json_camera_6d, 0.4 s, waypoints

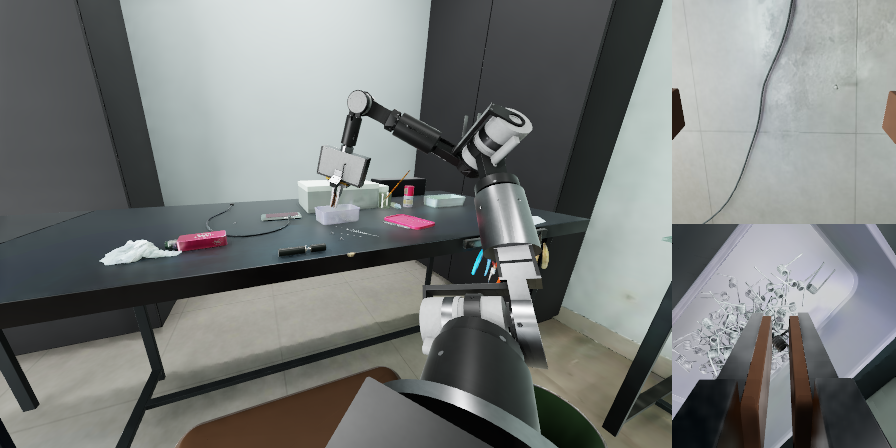R -6 -65 729, -22 87 45, -90 -36 26, 6. L -612 337 -105, -25 88 40, 94 13 31, 74. Base. Head -56 17. Camera 208, 0 -96 -29
{"right": {"position": [-0.006, -0.065, 0.729], "rotation": [-0.385, 0.346, -0.856, -0.897, -0.359, 0.258], "gripper": 0.006}, "left": {"position": [-0.612, 0.337, -0.105], "rotation": [-0.218, -0.452, 0.865, 0.942, 0.133, 0.308], "gripper": 0.074}, "base": [0.000, 0.000, 0.000], "head": [-0.980, 0.300]}

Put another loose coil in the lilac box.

{"right": {"position": [-0.005, -0.046, 0.734], "rotation": [-0.385, 0.346, -0.856, -0.897, -0.359, 0.258], "gripper": 0.004}, "left": {"position": [-0.612, 0.337, -0.105], "rotation": [-0.218, -0.453, 0.865, 0.942, 0.133, 0.307], "gripper": 0.074}, "base": [0.000, 0.000, 0.000], "head": [-0.977, 0.300]}
